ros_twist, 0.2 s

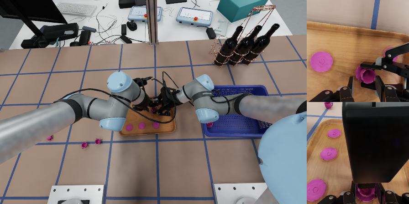R 480 6 22, -11 73 -68, 99 14 0, 35. L 476 23 52, 4 -29 -96, 13 -95 29, 39. Camera 225 -13 697, 41 3 -91, -2 -100 -5

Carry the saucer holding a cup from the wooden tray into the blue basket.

right_twist: {linear: {x: -0.001, y: 0.000, z: 0.025}, angular: {x: 0.00, y: 0.00, z: 0.00}}
right_gripper: {position: 0.026}
left_twist: {linear: {x: -0.003, y: 0.020, z: 0.020}, angular: {x: 0.00, y: 0.00, z: 0.00}}
left_gripper: {position: 0.039}
